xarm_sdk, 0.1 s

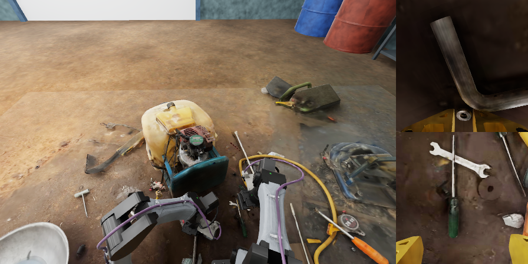R 199 -280 393, 14 1 -99, 9 -100 0, 58. L 158 -46 257, 0 2 -100, -91 41 1, 9. Camera -84 -48 1106, 70 -4 -72, -5 -100 1
right.set_servo_cartesian([199.0, -280.2, 393.1, 179.9, -7.9, 5.3])
right.set_gripper_position(529)
left.set_servo_cartesian([157.8, -45.5, 256.9, 179.4, 0.9, -114.5])
left.set_gripper_position(86)

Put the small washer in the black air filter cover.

right.set_servo_cartesian([199.0, -280.2, 393.2, 179.9, -7.9, 5.3])
right.set_gripper_position(533)
left.set_servo_cartesian([155.5, -40.6, 295.0, 179.5, 0.6, -109.3])
left.set_gripper_position(0)
